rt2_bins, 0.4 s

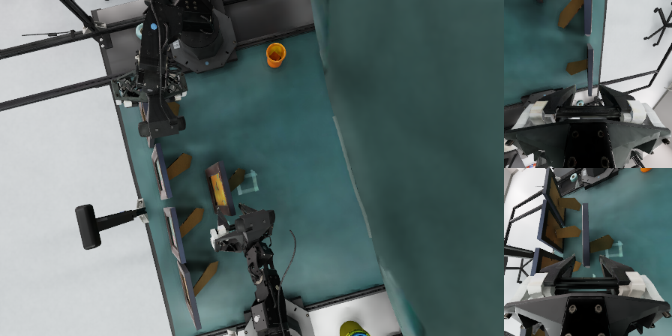R -37 -58 162, -23 71 -66, 93 -3 -36, 53. L -152 255 229, -35 2 -93, -93 1 36, 51. Camera 36 2 940, 1 4 -100, 97 -26 0

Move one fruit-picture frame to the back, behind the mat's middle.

0 128 129 128 128 128 128 53 128 128 128 128 128 128 50
